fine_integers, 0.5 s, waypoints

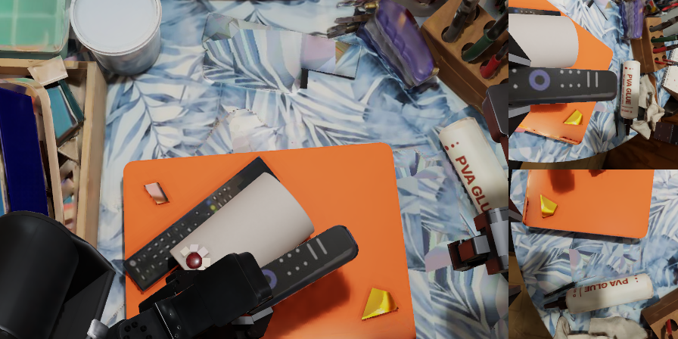R 240 -250 228, 0 0 -100, 13 -99 0, 62. L 208 6 210, 28 -56 -78, -90 -44 -1, 40. Camera 140 1 998, 25 -1 -97, -5 -100 0
24039,-24978,22775,-31336,-2102,-54,6179,20841,569,20957,22698,-14279,8042,3965

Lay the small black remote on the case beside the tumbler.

24041,-24970,22771,-31336,-2108,-52,6185,16390,2954,15744,23964,-13311,7632,2370
